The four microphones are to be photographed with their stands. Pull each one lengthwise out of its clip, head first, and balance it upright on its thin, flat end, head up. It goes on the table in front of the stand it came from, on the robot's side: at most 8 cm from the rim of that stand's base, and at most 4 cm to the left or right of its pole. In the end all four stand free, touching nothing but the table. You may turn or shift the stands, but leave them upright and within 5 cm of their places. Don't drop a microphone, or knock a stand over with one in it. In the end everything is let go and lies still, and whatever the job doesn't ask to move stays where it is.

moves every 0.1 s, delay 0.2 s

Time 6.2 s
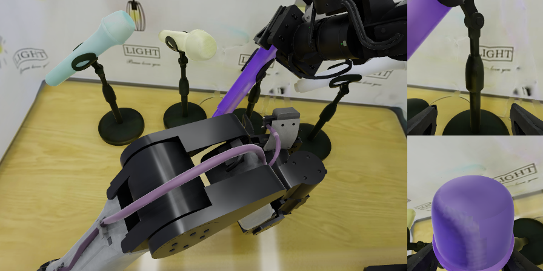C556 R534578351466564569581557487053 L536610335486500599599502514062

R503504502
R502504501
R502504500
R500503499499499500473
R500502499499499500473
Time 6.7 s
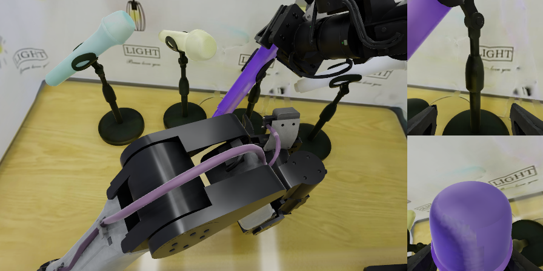C556 R535578352466564569581557487053 L536610335486500599599502514062

R500501500500500500483
R500500499500500500484
R500500499500500500484
R500500499500502500490
R500500499500505500490
R501500499500509500490 L498501509
R503500500500514500490 L496502519
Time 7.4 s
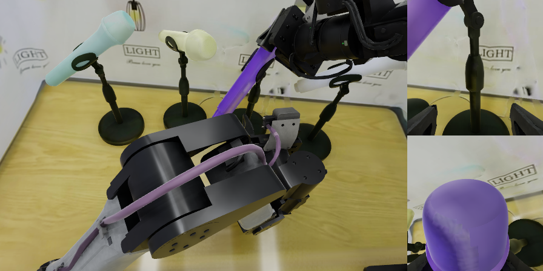C556 R535579352466565568581557486043 L536610335486500599599502514062

R504500500500518500490 L495502531500500499494
R505500500499520500490 L496502539501501498494
R506500500499519499490 L500503538501502498493
R507500500499517499490 L503503533500503499500
R508500500499513498490 L506503520500504500488
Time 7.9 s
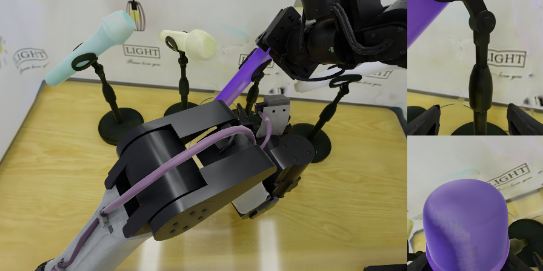C556 R534579351476564573578558475043 L532611346482500598598501518056

R508500500499509498490 L508501510500504500490
R508500500499507498490 L508502503500503499494
R507500500500505498490 L507502502
R507501500500505497490 L506501502
R506500499499503497490 L506501502
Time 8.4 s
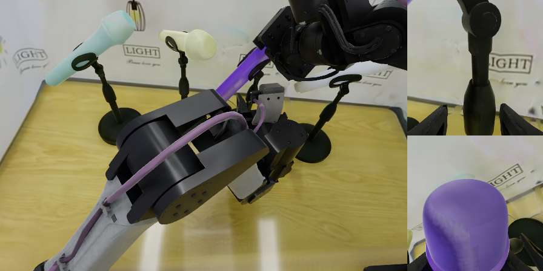C556 R535579352481564574575559469043 L531611350483501599599502517044

R505501499499502498490 L505501501
R503501499 L503501501
R502501499 L501500500500501500467
R502501499 L501499500500501500467
L500499500500500500482
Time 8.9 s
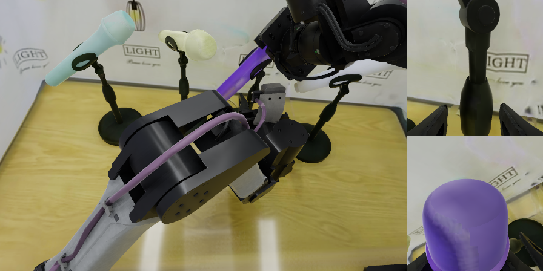C556 R536578352484564575574558466043 L533612351485501599599501515029

L498499499500499500488
L498499499500499500488
L498499499500499500488
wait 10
R504496501 L500501499
R508491504 L500503499
R513484507 L500503500
R519476510 L499502500
